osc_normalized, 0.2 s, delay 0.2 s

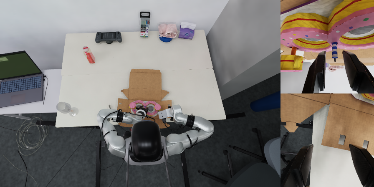R 182 -182 68, -1 0 -100, 99 14 -1, 53. L 244 -15 56, 61 -29 -74, 43 90 0, 25. Camera 34 27 1016, 31 -1 -95, -4 -100 0

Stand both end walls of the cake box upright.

[-0.004, -0.003, -0.002, -0.001, 0.008, 0.615, -0.27, -0.020, 0.002, 0.095, 0.000, 0.000, 0.000, 0.36]
